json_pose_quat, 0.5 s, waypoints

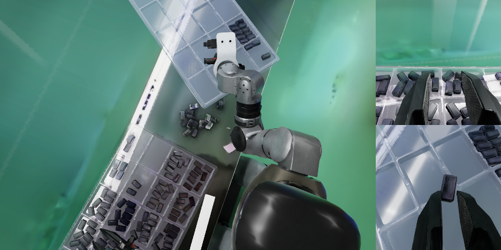R 220 -385 98, 30 -64 -71, -90 -43 1, 14. L 331 189 120, 94 -16 -30, -16 -99 4, 29. Camera 169 2 881, 8 -20 -98, -93 -36 0
{"right": {"position": [0.220, -0.385, 0.098], "rotation": [0.209, 0.780, -0.493, 0.322], "gripper": 0.014}, "left": {"position": [0.331, 0.189, 0.120], "rotation": [0.065, 0.806, -0.052, 0.587], "gripper": 0.029}}

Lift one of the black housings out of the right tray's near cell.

{"right": {"position": [0.249, -0.340, 0.110], "rotation": [0.132, 0.855, -0.323, 0.383], "gripper": 0.000}, "left": {"position": [0.330, 0.157, 0.120], "rotation": [0.036, 0.816, -0.120, 0.564], "gripper": 0.028}}
